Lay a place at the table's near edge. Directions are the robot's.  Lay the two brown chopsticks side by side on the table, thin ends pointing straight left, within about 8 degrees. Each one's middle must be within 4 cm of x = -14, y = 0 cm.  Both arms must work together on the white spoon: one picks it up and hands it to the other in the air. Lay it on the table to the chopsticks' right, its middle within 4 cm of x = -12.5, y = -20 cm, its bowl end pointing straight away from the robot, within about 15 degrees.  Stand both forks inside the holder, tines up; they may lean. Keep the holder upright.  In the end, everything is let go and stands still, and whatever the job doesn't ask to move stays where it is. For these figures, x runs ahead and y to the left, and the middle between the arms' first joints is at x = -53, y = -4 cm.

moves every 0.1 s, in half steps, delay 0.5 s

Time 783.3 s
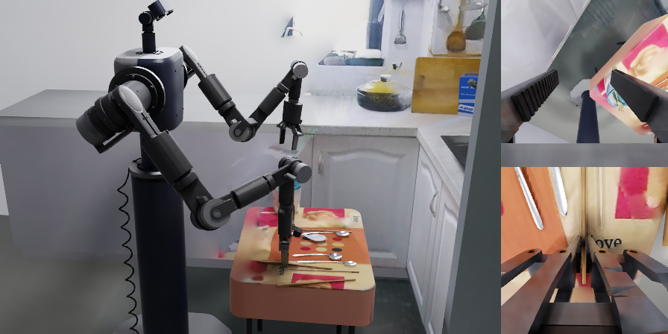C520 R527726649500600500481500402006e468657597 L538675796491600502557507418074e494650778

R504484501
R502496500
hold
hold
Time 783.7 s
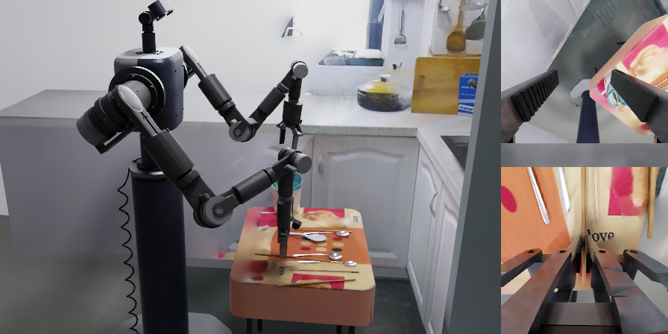C520 R526716649499600499481499402006e470656597 L538675796491600502557507418074e494650778

R498500510500490500495
R496500520500480500495
R490502539500460500495
R484502558500442500495
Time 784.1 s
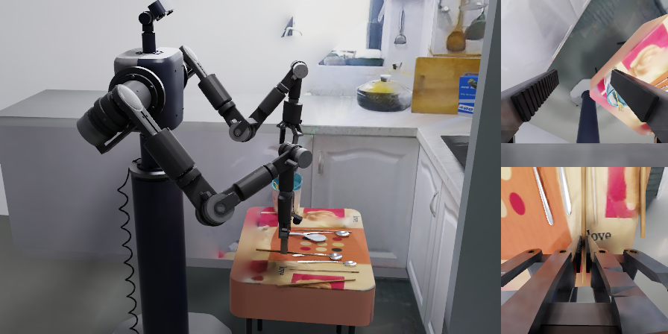C520 R526714648500600499481499402006e471654597 L538675796491600502557507418074e494650778

R482500566500434500495
R482500570500432500495
R481502572500432500495
R481502572500432500495
R484500570500432498495
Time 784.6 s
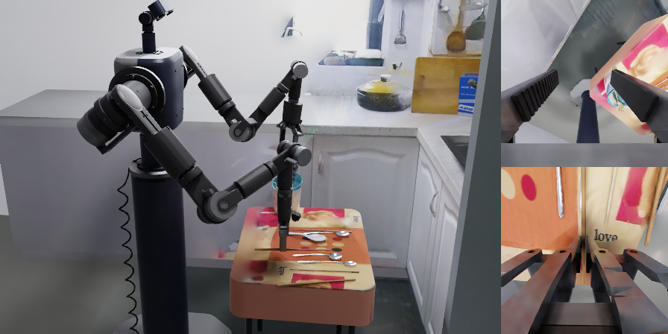C520 R524715656500600500510500401006e473653599 L538675796491600502557507418074e494650778

R483500572500432498495
R481500572500432500495
R481500572500432500495
R482506566498438500495
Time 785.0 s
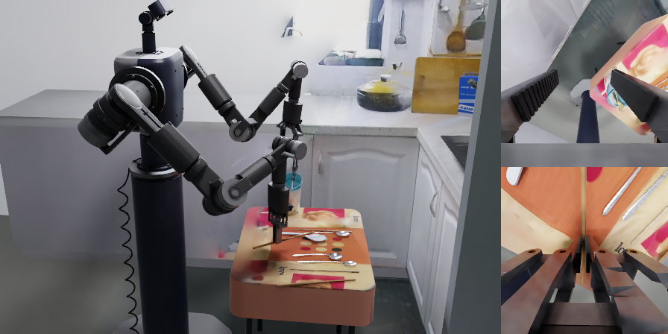C520 R520715671499600500560501420006e477649606 L538675796491600502557507418074e494650778

R484510560498444500495
R490528539500466500495
R494546517500488500495
R495540505
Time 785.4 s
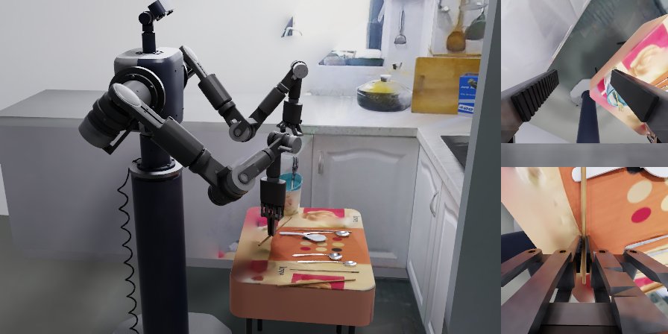C520 R517716686499600501593501462006e480645615 L538675796491600502557507418074e494650778

R496528499
R498516500
R498510500
R500504500500500500514
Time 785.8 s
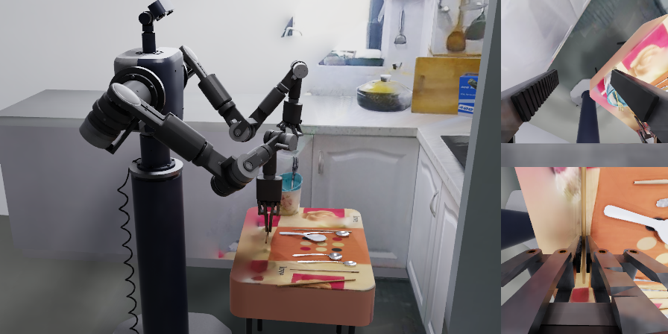C520 R515721694500600501599500488006e480643622 L538675796491600502557507418074e494650778

R500502500500500500509
R500500500500500500507
hold
hold
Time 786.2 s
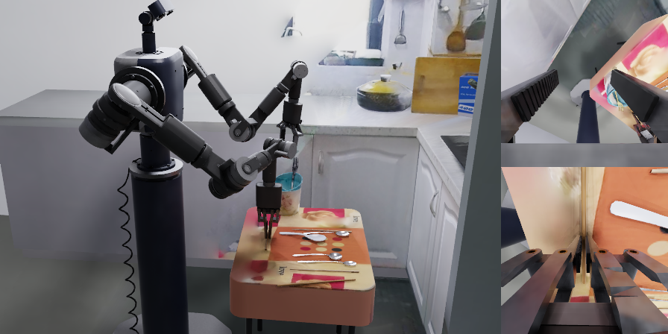C520 R515725694499600500599501489006e479644622 L538675796491600502557507418074e494650778

hold
hold
hold
hold
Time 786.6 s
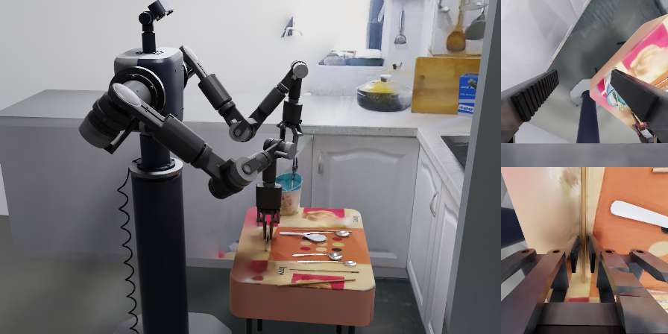C520 R515725694500600500599501489014e479644622 L538675796491600502557507418074e494650778

hold
R498490500
R498478500
R506458491500504500500
R510444484500508500500
R532462443500528498500
R548486406500548498500
R554496387498554500500
R554498385498554500500
R552498384500554500506
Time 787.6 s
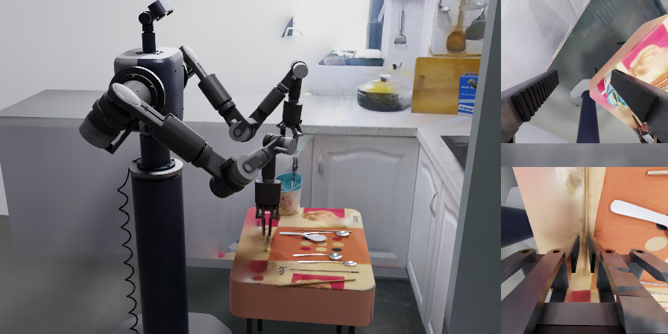C520 R514718693499600500599501486014e480643619 L538675796491600502557507418074e494650778

R552498384500554500506
R555498383500556500510
R552498384500554500507
R550500384500554500507
